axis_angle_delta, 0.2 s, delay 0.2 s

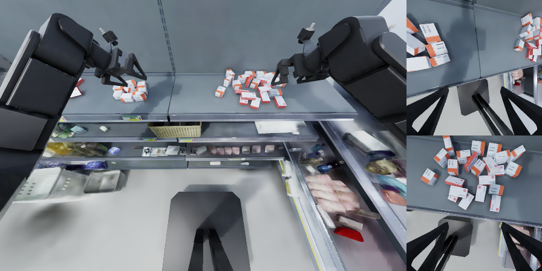R 592 -279 157, 43 7 -90, 14 -99 -1, 99. L 605 279 151, 32 -38 -87, -13 -92 36, 99. Base. Camera 216 24 409, 51 0 -86, 0 -100 0

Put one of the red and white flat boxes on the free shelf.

right position: 0.0 0.0 0.0; rotation: 0.82 0.23 -0.52 0.1
base: 1.8 0.7 0.1
